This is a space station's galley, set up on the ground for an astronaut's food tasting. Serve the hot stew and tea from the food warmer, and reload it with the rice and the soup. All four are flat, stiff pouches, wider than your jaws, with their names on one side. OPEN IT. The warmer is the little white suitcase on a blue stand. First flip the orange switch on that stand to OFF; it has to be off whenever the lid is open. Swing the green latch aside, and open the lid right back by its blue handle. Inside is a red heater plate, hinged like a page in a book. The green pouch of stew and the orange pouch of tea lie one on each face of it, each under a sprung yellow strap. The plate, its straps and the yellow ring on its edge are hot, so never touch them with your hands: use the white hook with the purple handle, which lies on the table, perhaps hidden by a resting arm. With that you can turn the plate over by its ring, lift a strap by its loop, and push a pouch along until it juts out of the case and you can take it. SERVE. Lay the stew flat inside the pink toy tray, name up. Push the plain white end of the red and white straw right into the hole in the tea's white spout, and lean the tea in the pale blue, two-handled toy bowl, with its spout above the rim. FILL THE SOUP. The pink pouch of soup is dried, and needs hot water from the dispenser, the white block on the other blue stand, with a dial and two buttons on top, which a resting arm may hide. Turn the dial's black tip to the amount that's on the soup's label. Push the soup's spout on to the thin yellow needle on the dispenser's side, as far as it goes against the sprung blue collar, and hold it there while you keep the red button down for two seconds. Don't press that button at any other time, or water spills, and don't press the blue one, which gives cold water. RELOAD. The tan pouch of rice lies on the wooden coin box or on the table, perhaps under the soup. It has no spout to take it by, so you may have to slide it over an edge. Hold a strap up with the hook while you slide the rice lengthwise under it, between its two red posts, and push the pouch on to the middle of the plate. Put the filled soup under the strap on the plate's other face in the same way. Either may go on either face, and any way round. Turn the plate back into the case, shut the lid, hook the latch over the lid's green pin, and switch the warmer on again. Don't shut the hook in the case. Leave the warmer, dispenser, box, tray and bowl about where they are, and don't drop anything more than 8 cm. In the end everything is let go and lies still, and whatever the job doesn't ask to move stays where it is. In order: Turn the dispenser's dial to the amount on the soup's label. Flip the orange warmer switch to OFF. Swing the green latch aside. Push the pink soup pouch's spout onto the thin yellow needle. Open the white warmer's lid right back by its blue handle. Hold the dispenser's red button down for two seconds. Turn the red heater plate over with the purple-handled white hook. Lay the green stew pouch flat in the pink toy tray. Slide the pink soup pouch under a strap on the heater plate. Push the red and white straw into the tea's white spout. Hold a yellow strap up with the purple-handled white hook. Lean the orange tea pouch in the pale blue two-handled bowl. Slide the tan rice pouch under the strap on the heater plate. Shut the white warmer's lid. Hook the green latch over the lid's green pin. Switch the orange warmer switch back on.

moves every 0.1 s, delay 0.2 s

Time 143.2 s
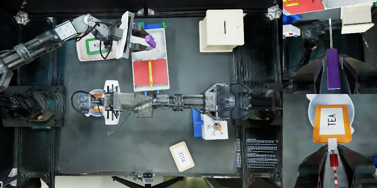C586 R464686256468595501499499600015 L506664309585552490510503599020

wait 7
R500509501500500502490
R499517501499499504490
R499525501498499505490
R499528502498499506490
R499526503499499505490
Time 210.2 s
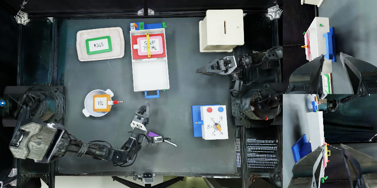C586 R551682285403501476500400498026 L505700251539535585504592461027

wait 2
L503501505
L506502509
L509504513
L510506515500499500500
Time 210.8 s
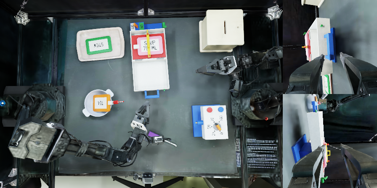C586 R551682285403501476500400498026 L506700252539535585504592461027

L509508515
L507512515
L506513512
L506512512
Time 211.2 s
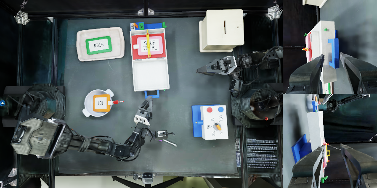C586 R551682285403501476500400498026 L509699257539535585506591460027

L504511508
L501510504
L500508500
L500508500
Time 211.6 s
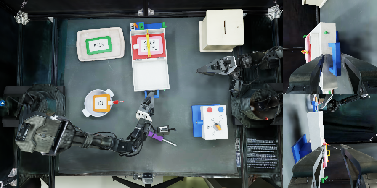C586 R551682285403501476500400498026 L510700261539535585507591460027

L500508500501500501481
L500508499501501501481
L500506500501500501490
L500502500
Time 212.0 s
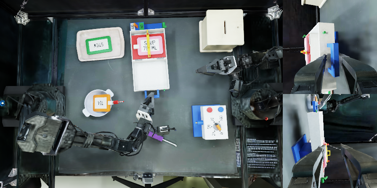C586 R551682285403501476500400498026 L511701261539534585506592460013

hold
hold
L500495499498500500500
L500490499496500500500
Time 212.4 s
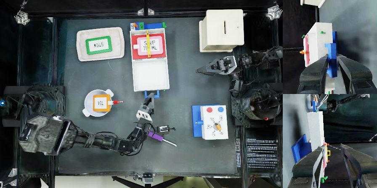C586 R551682285403501476500400498026 L510702261539534586506592461009

L500476500491500500500
L500463500487500499500
L500451504483500497500
L500445509482500496500
L499445516481499496500
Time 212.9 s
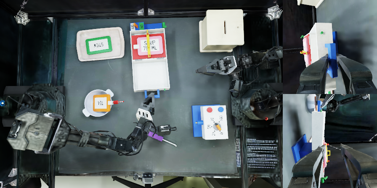C586 R551682285403501476500400498026 L510696260538544581504587451008

L499446522480499497500
L499449529480498496500
L499451534480498496500
L498457541480498496500
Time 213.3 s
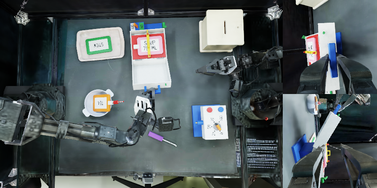C586 R551682285403501476500400498026 L510679263539560569504574433008

L498460545480498496500
L498466549480498495500
L499471549481498495500
L499477551482498495500
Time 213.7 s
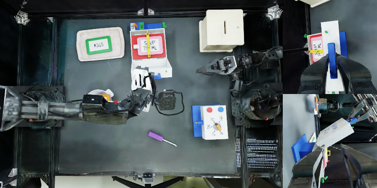C586 R551682285403501476500400498026 L509666276539575554504557418007

L499481551483498495500
L499488551484498495500
L500495552486499496500
L500502552487499496500
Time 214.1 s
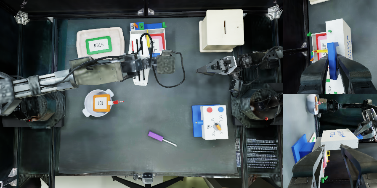C586 R551682285403501476500400498026 L508660293541583537506538408007

L500509551488499497500
L500516549489499497500
L500521547489499497500
L501527542489499497500
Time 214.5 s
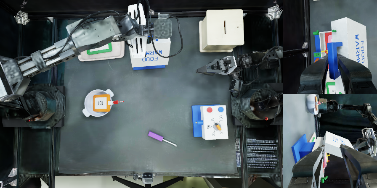C586 R551682285403501476500400498026 L507661310542587524507524403008

L500530539490499497500
L501531532492500497500
L501530527493500497500
L502527520494500497500
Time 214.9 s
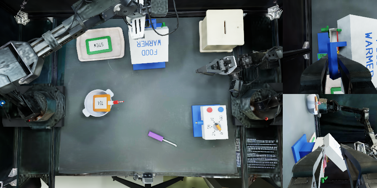C586 R551682285403501476500400498026 L506671325542589514508511401007

L502524515495500497500
L502522510496500498500
L503520508497500498500
L503518505497500498500
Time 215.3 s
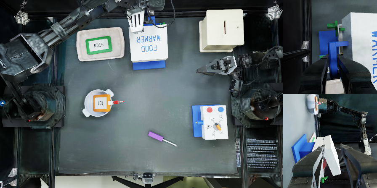C586 R551682285403501476500400498026 L505682331543590508509504400006

L503516503497500497500
L503511502498500497500
L503508501
L502504500
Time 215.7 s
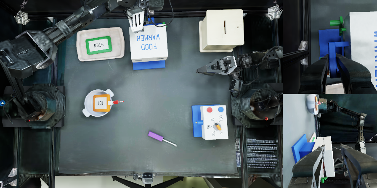C586 R551682285403501476500400498026 L505688334544590505509501400006

L502501499
hold
hold
hold
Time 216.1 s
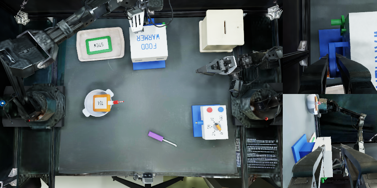C586 R551682285403501476500400498026 L505690334544590504509500400006

hold
L502499499
L502499499
L502498500
L502498499
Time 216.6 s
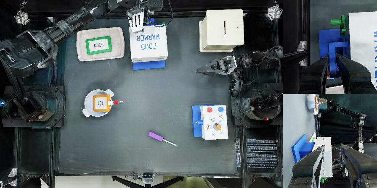C586 R551682285403501476500400498026 L505690334545589504509500400006

L502498499
L502498499
L502498499
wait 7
R497494501503498499500 L500499501500500500514
R494489502506496498500 L500499501500500500514
R487478508512491496500 L499499500500501500508
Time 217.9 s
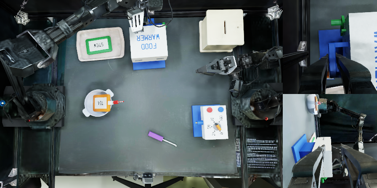C586 R551682285403501476500400498026 L506690334545589504509500400009

R481470513516486494500
R476467523516486489500
R473468532514487485500
R472475544510493480500 L498498499
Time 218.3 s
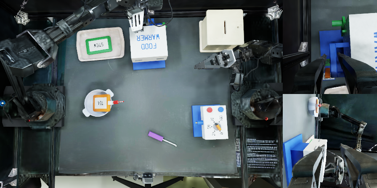C586 R547674288407510466494401486026 L506690334546589504509500400019

R472482551506498477500 L497496498
R475493558502504476500 L493487499
R477503562499509476500 L490479498
R481514564496513477500 L481471498500500498500
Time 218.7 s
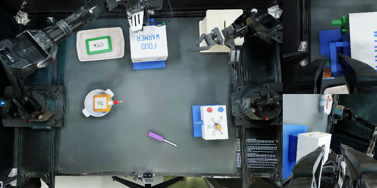C586 R537667303415536461470407479026 L505690334545589504509499400019

R484520563495514479500 L472468498499500497500
R486525560495515482500 L459473502497500493500
R488528556495514484500 L449480506496500489500
R487526543497511489500 L445494509496499484500
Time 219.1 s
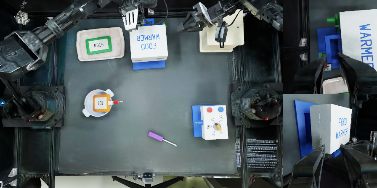C586 R531674324424557469442419493026 L500681332548588501506498400019

R487523533499509492500 L447503508496498481500
R487513519501505496500 L457516507497496480481
R487504509 L466523504498495479481
R490497505 L481532503500494482493
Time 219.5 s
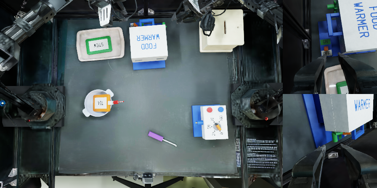C586 R528686338430567476430429507026 L482678334564577498502495400013

R492494504 L492536503501493485500
R494492504 L502536502500495490500
R495491504 L507538500498496494500
R495491504 L507529499497497497500
